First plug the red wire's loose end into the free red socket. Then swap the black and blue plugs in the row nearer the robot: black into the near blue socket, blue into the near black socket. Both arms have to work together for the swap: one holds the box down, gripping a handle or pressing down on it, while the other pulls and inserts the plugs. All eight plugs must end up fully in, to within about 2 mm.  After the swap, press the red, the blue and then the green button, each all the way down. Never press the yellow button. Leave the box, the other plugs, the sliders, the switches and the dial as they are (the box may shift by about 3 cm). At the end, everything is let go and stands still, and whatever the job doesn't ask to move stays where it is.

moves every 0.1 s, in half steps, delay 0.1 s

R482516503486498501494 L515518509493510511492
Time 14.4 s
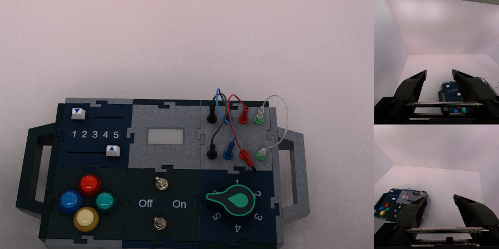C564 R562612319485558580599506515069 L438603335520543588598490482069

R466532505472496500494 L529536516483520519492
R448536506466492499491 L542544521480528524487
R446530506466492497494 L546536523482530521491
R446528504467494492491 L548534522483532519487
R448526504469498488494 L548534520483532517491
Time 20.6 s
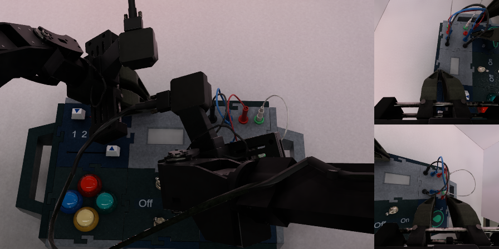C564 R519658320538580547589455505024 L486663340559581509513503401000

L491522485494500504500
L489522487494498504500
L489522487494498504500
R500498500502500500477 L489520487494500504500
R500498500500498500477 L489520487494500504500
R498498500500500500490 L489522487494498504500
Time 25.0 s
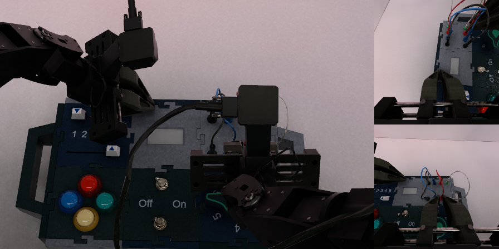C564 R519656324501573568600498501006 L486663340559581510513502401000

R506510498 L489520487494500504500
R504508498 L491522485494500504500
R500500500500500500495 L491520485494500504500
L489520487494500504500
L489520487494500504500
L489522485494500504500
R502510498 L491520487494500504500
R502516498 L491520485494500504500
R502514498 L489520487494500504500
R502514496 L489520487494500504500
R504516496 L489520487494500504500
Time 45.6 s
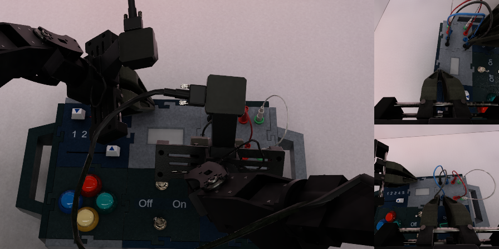C564 R508657324498577564600505497006 L486663340559581510513502401000

L489520487494500504500
R502506500 L491522485494500504500
R502514498 L491520485494500504500
R504518498 L489520487494500504500
R504518496 L489520487494500504500
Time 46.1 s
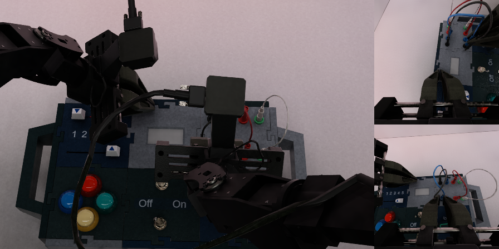C564 R508658325499577564600505496006 L486663340559581510513502401000

R506518496 L489522485494500504500
R506520496 L489520487494500504500
R508520493 L489520487494500504500
R506518494 L489520487494500504500
R506518496 L491520485494500504500
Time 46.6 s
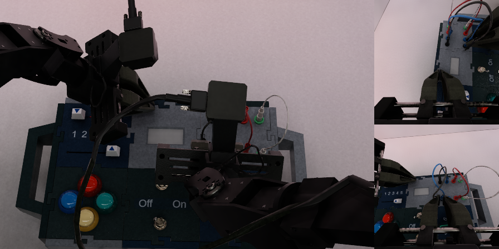C564 R508659324498576565600506496006 L486663340559581510513502401000

R506518496 L491520487494500504500
R506518496 L489520487494500504500
R506516496 L489520487494500504500
R506516496 L489520487494500504500
R506516496 L491520487494500504500
R506518494 L489520487494500504500
R506518494 L489522485494500504500
R506518494 L489520487494500504500
R506518494 L491522485494500504500
R506518494 L491520485494500504500
R504510498 L489520487494500504500
R502500500 L489520487494500504500
R502502502498498498514 L489520487494500504500
R502502500498500500507 L491520487494500504500
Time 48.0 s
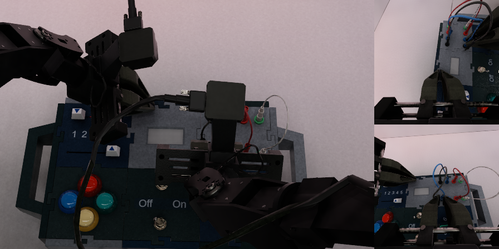C564 R508659324499576565600505497008 L486663340559581510513502401000

R502504500 L489522485494500504500
R504500504 L489520487494500504500
R502498504 L489520487494500504500
R502496504 L489520487494500504500
R502498504 L491520487494500504500
R503482490 L491522485494500504500
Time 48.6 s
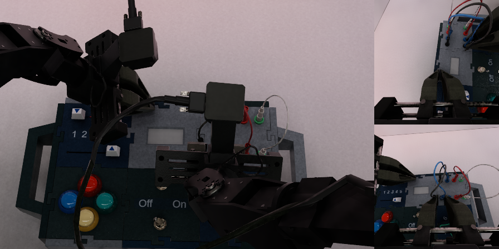C564 R508660324498577564600505497013 L486663340559581510513502401000

R502468476 L491520487494500504500
R496458470507498508504 L489520487494500504500
R488458469513496513500 L489522487494500504500
R486472479515496515507 L489520487494500504500
R487484493515496513505 L491520485494500504500
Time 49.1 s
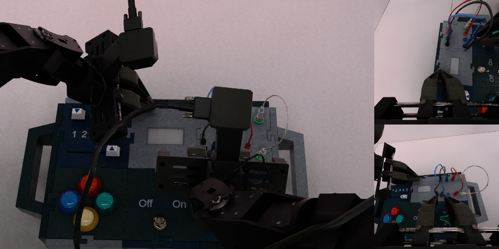C564 R507653320494573568599511498018 L486663340559581510513502401000

R494494498509496507500 L491520485494500504500
R496496498504496502500 L489520487494500504500
R498498496 L489520487494500504500
R498498496 L489522485494500504500
R498498494 L489522485494500504500
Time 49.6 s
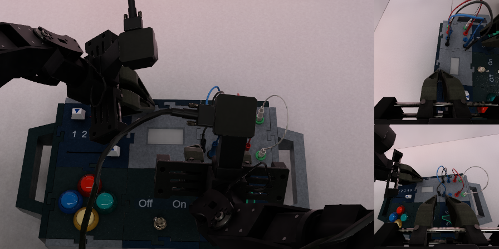C564 R507653320491570571599513500020 L486663340559581510513502401000

R498498494 L491520485494500504500
R498498496 L489522485494500504500
L489522485494500504500
L489522485494500504500
L489520487494500504500
R498500498497502488500 L489520487494498504500
R494500498494500474500 L489520487494500504500
R486500501491500467500 L489522485494500504500
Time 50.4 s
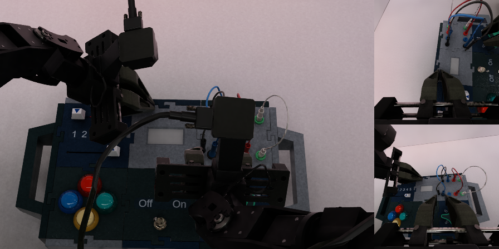C564 R507653319496572570600506500020 L486663340559581510513502401000

R482498501489502467500 L489520487494500504500
R485500509492504477500 L489520487494500504500
R487502517495504484500 L489520487494500504500
R490504527497502492500 L491520485494500504500
R492504533 L491520487494500504500
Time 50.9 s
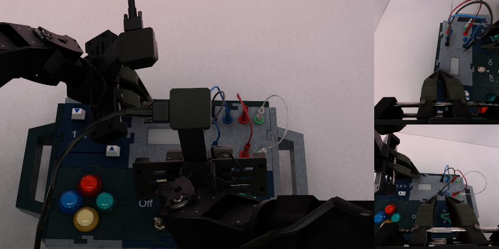C564 R505653320509574566599487501020 L486663340559581510513502401000

R496502530 L489520487494500504500
R492500523500502502494 L489520487494500504500
R483500515500502502494 L489520487494500504500
R483506511500500502494 L489522485494500504500
R489510509 L489522485494500504500
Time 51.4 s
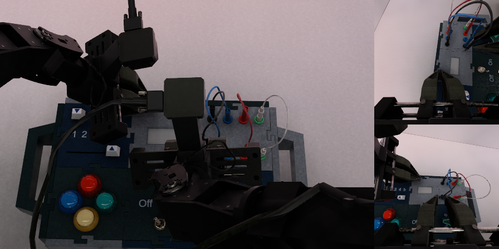C564 R504654323510575566599486500014 L486663340559581510513502401000

R491512511 L491520485494500504500
R491510511 L489520487494500504500
R493506509 L489522485494500504500
R493502509 L489520487494500504500
R493500509 L491520485494500504500
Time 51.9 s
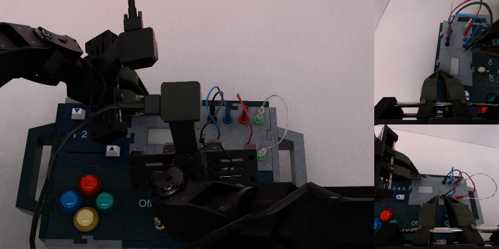C564 R504656323510575566599486501013 L486663340559581510513502401000

R493498509 L491522485494500504500
R495498508 L489520487494500504500
R495498508 L489520487494500504500
R495498508 L489520487494500504500
R496498506 L489522485494500504500
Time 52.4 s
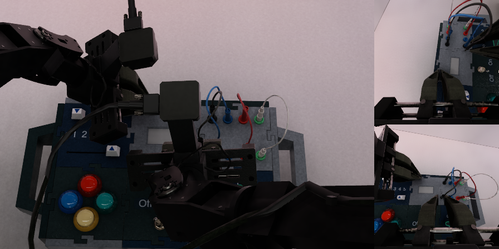C564 R503656324510575566599487501013 L486663340559581510513502401000

L489520487494500504500
L491520485494500504500
L489520487494500504500
L489520487494500504500
R502502500500500500488 L489520487494500504500
R502502500500500500488 L489520487494500504500
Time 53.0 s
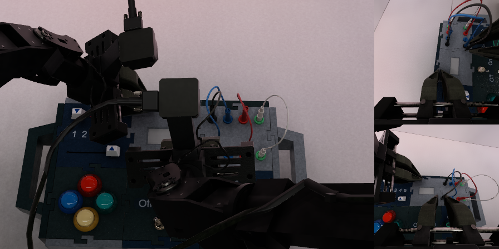C564 R503656324510574566599487500006 L486663340559581510513502401000

R502502500500500500495 L491520485494500504500
R502500500500500500495 L491520485494500504500
R502502500500500500495 L489520487494500504500
R513490489505500508495 L489520487494500504500
R524480478511500515495 L489522485494500504500
R534476477513500515495 L491522485494500504500
